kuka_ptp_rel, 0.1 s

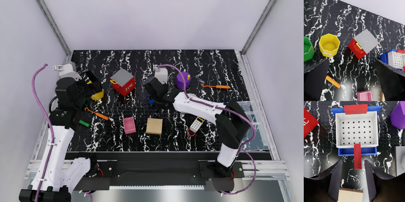R joints 50 103 76 -20 35 35, 350 -8 140, 80 6 -59, 5 -100 -3, 36. L joints -3 49 53 -23 -5 -20, 309 291 281, 95 2 -32, 12 -94 31, 86. Camera -176 11 952, 51 1 -86, 0 -100 -1

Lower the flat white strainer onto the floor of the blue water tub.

R: PTP_REL {A1 -0.15, A2 0.46, A3 -0.22, A4 0.24, A5 -0.14, A6 -0.18}
R: GRIP(34.6)
